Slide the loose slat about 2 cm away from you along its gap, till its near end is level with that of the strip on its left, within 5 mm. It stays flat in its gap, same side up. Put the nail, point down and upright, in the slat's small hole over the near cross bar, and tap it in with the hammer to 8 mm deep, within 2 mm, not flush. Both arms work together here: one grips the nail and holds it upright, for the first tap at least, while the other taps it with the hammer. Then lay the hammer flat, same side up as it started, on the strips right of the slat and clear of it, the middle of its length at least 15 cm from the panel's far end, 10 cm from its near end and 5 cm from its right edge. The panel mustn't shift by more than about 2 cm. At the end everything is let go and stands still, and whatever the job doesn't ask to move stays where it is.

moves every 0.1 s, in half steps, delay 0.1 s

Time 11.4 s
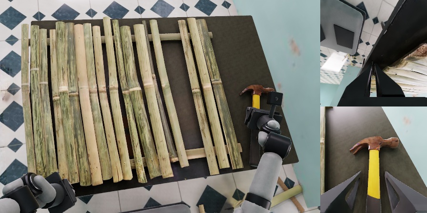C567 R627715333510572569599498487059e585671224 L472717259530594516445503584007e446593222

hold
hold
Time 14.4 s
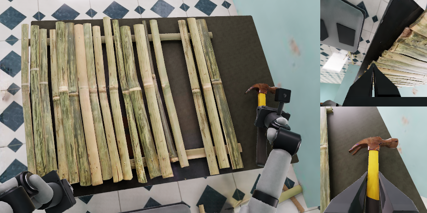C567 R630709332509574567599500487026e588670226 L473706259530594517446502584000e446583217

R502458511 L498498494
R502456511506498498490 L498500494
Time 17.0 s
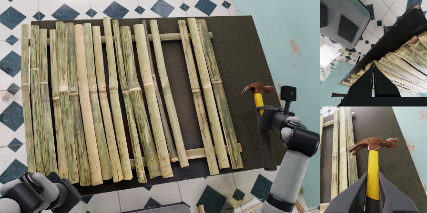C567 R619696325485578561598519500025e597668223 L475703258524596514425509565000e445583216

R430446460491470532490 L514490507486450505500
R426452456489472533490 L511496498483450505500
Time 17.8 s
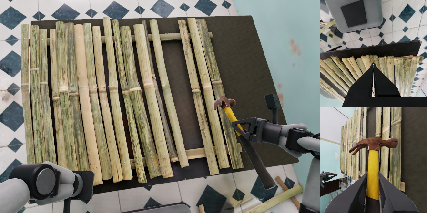C567 R590686307436567538576563516025e614662216 L481698261511599503401511496000e444583215

R396480431481486551490 L512494511486450505500
R402484437483488547490e508506464 L514496509484450506500
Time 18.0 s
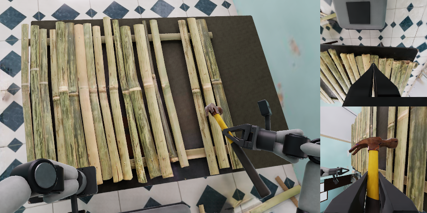C567 R580684300424557530563576514025e613663213 L482697261510600500403509478000e444584215

R410482444486488544490e529490458 L514498509484450506500
R414480440486488542490 L515498508484452503500
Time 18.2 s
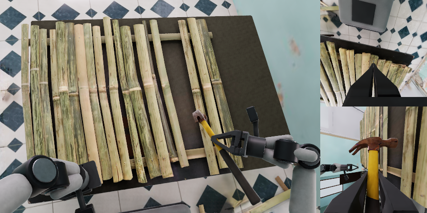C567 R570684294415546524549586511025e613665210 L483697262509600496409506460000e444584216

R414478440486488544490 L517498507486452502500
R409476439484488546490e513496472 L515500508489456488500
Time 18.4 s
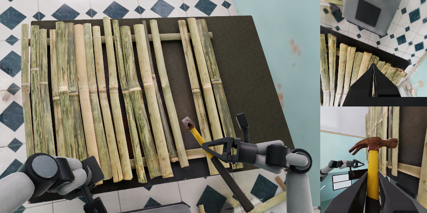C567 R563684289409536519538592507025e615664206 L485696263509599492417503444000e443585216

R406474439484488549490e517492474 L515502505493458474500
R412472439487486546490 L510506505496456469500
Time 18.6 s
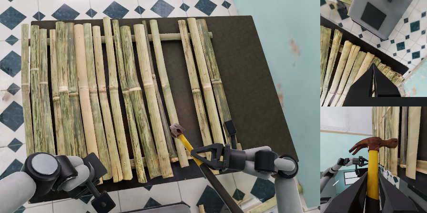C567 R553683283404522514523597502025e615665203 L488696263517598490426506433000e443586215

R414474442486488544490 L505506503496456469500
R422478449488492538490e491506484 L510506505496458469500
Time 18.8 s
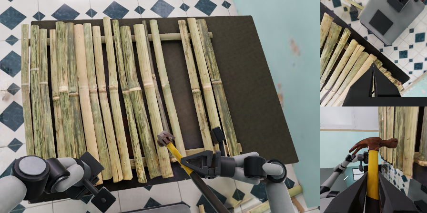C567 R543682276401507508507600496026e614665200 L490696264532594493442514420000e441588213

R436484455492494531490e502500485 L508506506496456469500
R457492466499496514490 L510508505495456467500
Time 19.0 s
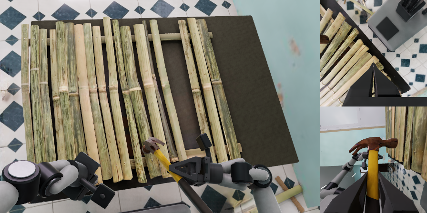C567 R537682272400499507498600493026e613666199 L491696264541591497452518414000e439589211

R465494470501496507490 L510508505495458467500
R476486482502498509490 L508510506496458469500
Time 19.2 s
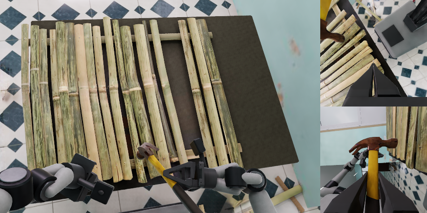C567 R534683268400497506497600492026e613666197 L493696265554584504472522407000e438592209

R488484492501500507490 L508512503496458469500
R496480498501500507490e514490504 L508512503495458467500
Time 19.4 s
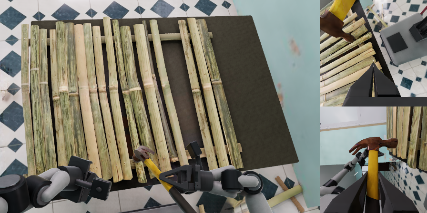C567 R533684267400497506497600492026e613666197 L494697266562577512489524404000e437595207

R496478498502498506490e519488507 L508512503495458467500
R493476495502496509490 L508512503495458467500
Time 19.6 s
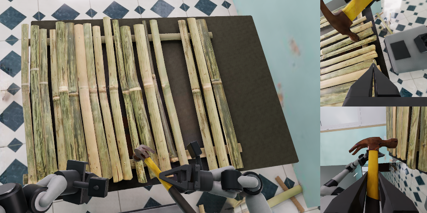C567 R533684268400497507497600492026e613666197 L495697266568571518502523403000e436597206

R493476498502498509490 L510514502493458468500
R494478500502498509490 L508514503495458470500
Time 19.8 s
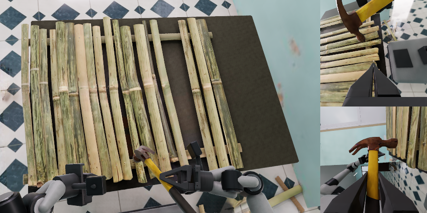C567 R533684267400497506497600492026e614665197 L496698267572563528519520404000e435600205

R496480498502498506490 L508512503496458469500
R496480498502498506490 L508512503495458467500
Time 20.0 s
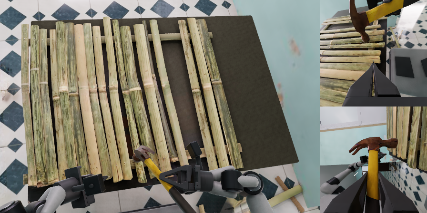C567 R533684267400497506496600492026e614665197 L498698268574553541539515409000e435605204

R494480500502498506490 L510514502495458467500
R494480500502498506490 L511516504496464471500
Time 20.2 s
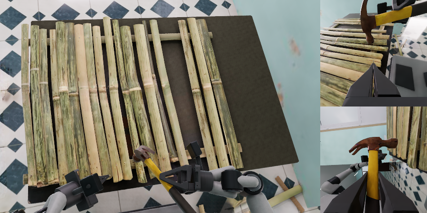C567 R533684267400497506496600492025e614665197 L498699268574547548550510414000e435608204

R496480498502498506490e511492506 L514518504496468474500
R495480497502498506490e512492505 L519522512497482484500e506550498
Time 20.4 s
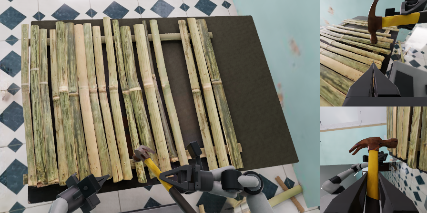C567 R533684268400497506496600492025e615665197 L499700269571541557561504421000e435612203

R495478497502498506490 L525530516498494494500e507546505
R493478498502498506490 L518524508
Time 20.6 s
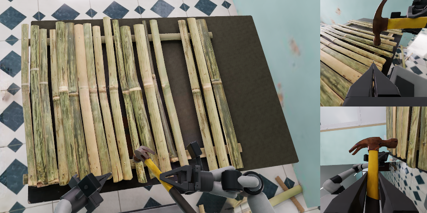C567 R533684267400497506497600492026e616664198 L500702271569538562566500425000e435616203

R493478498501498507490 L514512498
R494478500501498507490 L502506496
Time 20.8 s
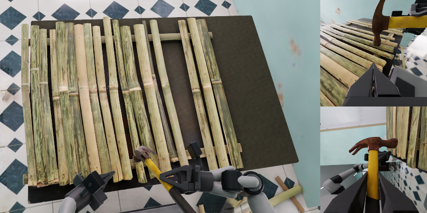C567 R533684267400497506497600492026e616664198 L502703272570537561566499425000e436619203

R496478501502498506490 L499506499
R496480501502500506490 L499506499
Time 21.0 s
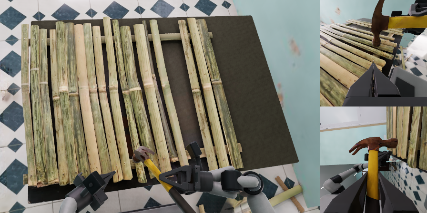C567 R533684267400497506497600492026e616664198 L503703272570537561566499425000e436619204

R496480498501500507490 L499506499
R496480498501498507490 L499506499
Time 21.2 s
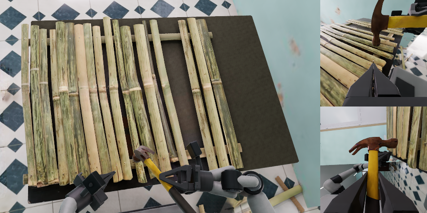C567 R533684267400497506497600492026e616664198 L503703272570537561566499425000e436619204

R496480498501498507490 L499506499
R494480500502498506490 L499506499
R496480498502498506490 L499506499
R496480498502498506490 L499504499
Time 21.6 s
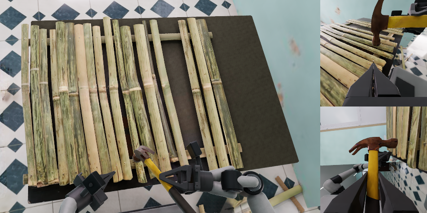C567 R533684267400497506497600492026e616664198 L502703271570537561566499425000e436619204

R496480498501498507490
R496480498501498507490
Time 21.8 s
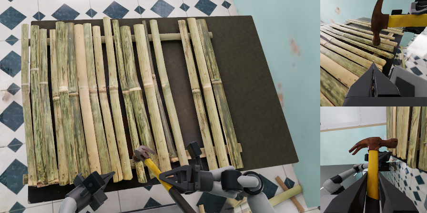C567 R533684267400497506497600492026e616664198 L502704271570538561566499425000e436619204

R496480498502498506490
R496478498502498506490 L512498511
R496478498502498506490 L523492523
R496478498501498507490 L532484533
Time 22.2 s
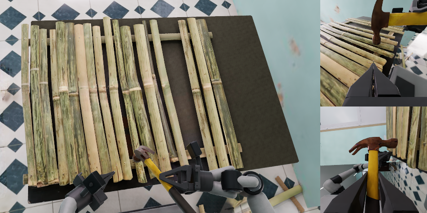C567 R533684267400497506497600492026e616664198 L503704272569539560566500425000e436619204

R496480498501498507490 L534478539
R494478500501498507490 L526484533
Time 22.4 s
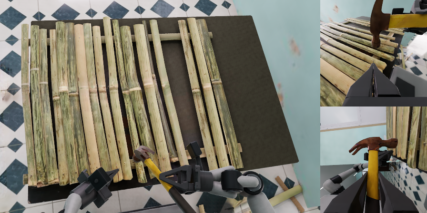C567 R533684267400497506497600492026e616664198 L506703274570539560566499424000e437620205

R494480500502498506490 L523492525
R496480498502498506490 L513504515
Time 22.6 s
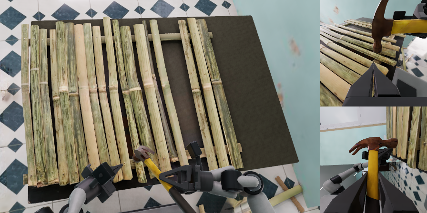C567 R533684267400497506497600492026e616664198 L508702277570539560565500424000e437620207

R496480498501498507490 L506510510
R496480498501498507490 L500510503
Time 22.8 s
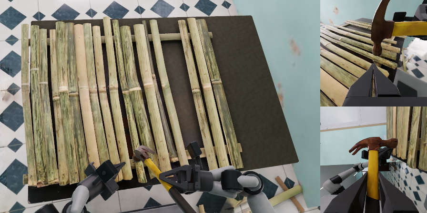C567 R533684267400497506497600492026e616664198 L509703279570538560565500424000e438621208

R496480498502498506490 L503504497
R496480498502498506490 L504498502
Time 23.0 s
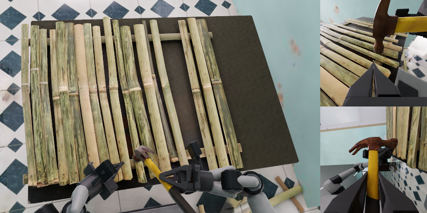C567 R533684267400497506497600492026e616664198 L509704279569539561566500425000e438622208

R496480498502498506490 L504496502
R496478498501498507490 L504496502
R496480498501498507490 L504496502
R496482498502500506490 L504496502
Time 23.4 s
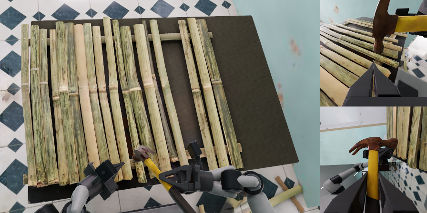C567 R533684267400497506496600492026e616664198 L509704279569539561566500425000e438622208

R496482498502500506490 L504496502
R496484498502498506490 L503496500
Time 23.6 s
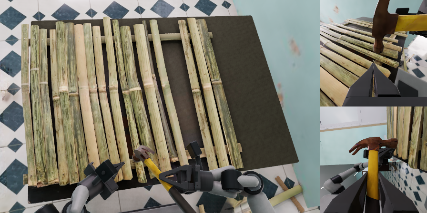C567 R532683267400496506496600492026e616664198 L509704279569539561566500425000e438622208

R496488498 L501498501
R497488500
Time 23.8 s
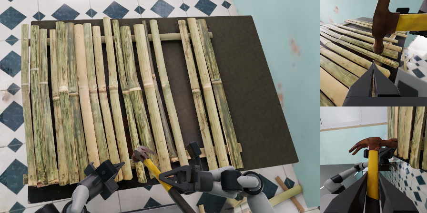C567 R532683267400496506496600492026e616664198 L509704279569539561566500425000e438622208

R499488501
R497488500
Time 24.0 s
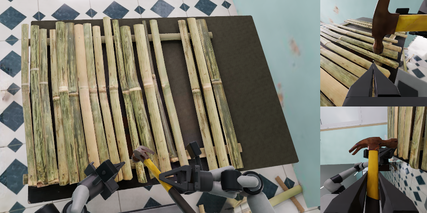C567 R532683267400496505496600493026e616664198 L509704279570538561566500425000e438622208

R497486500
R497486500
R497488500
R497486500
R497486500
R497486500
R497486500 L503502500
R497486500 L507506502
R493490498 L506512500
R489496496 L503520500
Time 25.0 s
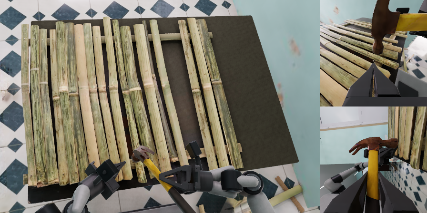C567 R532682267400495505495600493026e616664198 L510705279570538561566500425000e439623208

R486502493 L499522499
R486506491 L501518499
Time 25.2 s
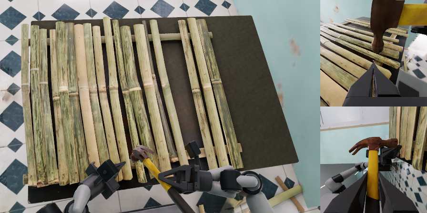C567 R531682267400494505494600493026e615665198 L510706279569538561566500425000e439624209

R489504494 L501512499
R489504494 L503506500
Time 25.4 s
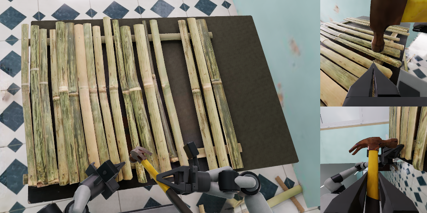C567 R530683266400494505494600493026e615665198 L510708279569539561566500425000e439626209

R490506495
R490506495
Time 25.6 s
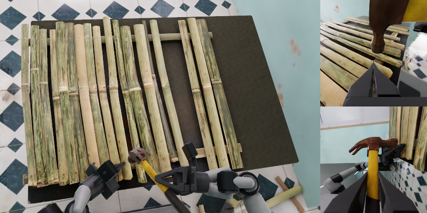C567 R529683266400494505494600493026e614665197 L510708279569538561566500425000e440626209

R493504495 L501504499
R495502497 L501508499
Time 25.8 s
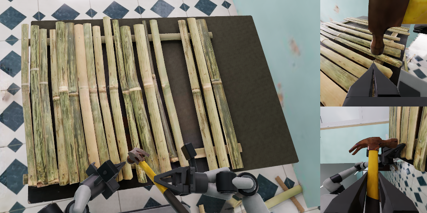C567 R529683266400494505494600493026e614666197 L510708279569538561566500425000e440626209

R497502497 L500508500
R497502497 L500504500
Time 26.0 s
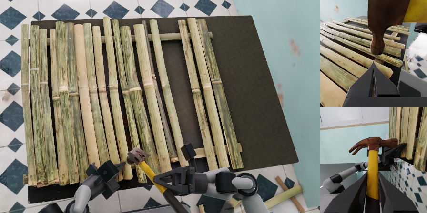C567 R529683266400494505494600493026e614666197 L510709279569538561566500425000e440627209

R497502497 L500500500
hold
